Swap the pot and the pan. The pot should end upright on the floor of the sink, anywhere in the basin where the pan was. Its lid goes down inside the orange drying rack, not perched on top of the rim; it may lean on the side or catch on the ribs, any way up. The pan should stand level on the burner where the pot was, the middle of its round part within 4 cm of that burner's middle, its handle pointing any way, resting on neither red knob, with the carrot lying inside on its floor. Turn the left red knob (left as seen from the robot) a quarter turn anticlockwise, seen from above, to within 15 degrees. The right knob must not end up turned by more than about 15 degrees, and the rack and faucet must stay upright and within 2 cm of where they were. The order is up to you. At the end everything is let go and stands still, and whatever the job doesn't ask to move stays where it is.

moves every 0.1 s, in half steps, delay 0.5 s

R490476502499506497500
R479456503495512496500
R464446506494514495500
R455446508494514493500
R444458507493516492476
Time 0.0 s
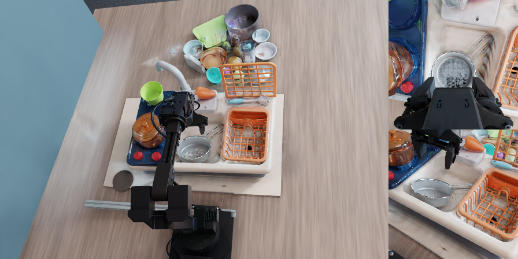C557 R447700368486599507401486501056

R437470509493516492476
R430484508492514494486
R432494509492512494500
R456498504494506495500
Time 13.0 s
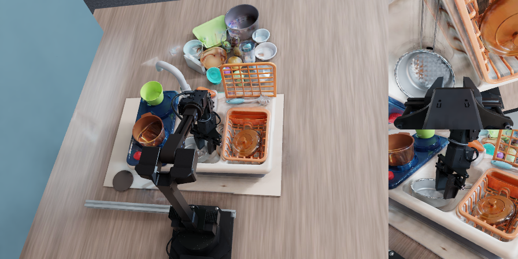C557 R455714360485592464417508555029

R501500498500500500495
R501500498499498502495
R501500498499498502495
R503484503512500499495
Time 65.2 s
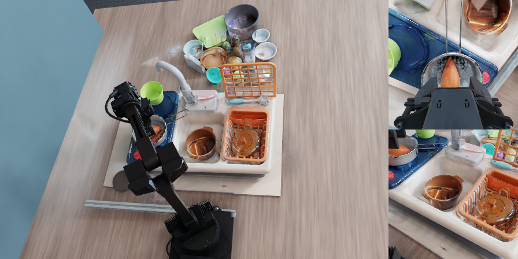C557 R419698373499600498466501594048

R504490500
R504492500
R504492500
R504494500
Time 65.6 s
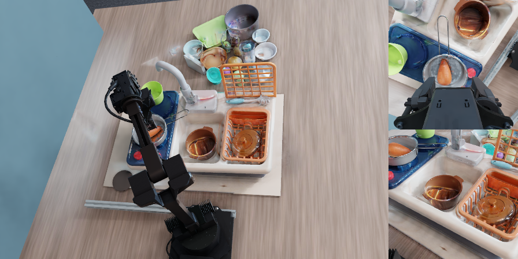C557 R425685371498600500468499595055

R503494499
R502496501
hold
hold
hold
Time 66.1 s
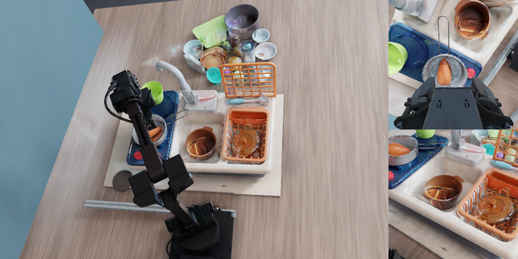C557 R425684371498600500467499594055

hold
hold
hold
hold
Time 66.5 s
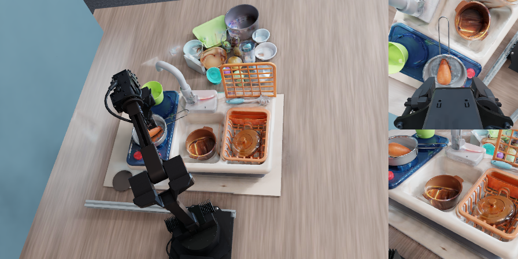C557 R425684371498600501466498594055

hold
hold
hold
hold
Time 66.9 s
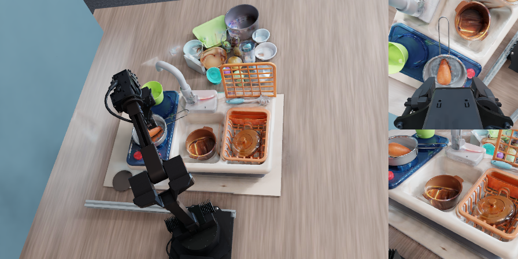C557 R425684371498600501466498594055

hold
hold
hold
hold
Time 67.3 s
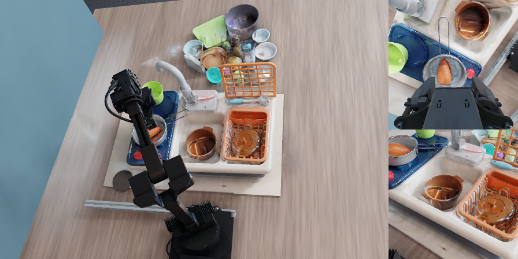C557 R425684371498600501466498594055

done
